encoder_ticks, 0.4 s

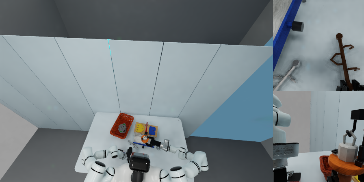R joints 26 73 -163 -70 -159 57 -157, 305 -89 237, 31 93 -20, 95 -32 1, 48. L joints -24 -94 152 101 -42 -45 18, 172 50 40, 3 -43 -90, -100 -7 0, 18. Camera -67 14 1340, 68 2 -73, 5 -100 2
2340,2873,193,1246,241,2692,267,48,1771,975,3782,3197,1569,1531,2256,18

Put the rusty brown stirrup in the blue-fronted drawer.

2291,2877,173,1316,221,2777,250,5,1703,1027,3729,3285,1502,1453,2231,0
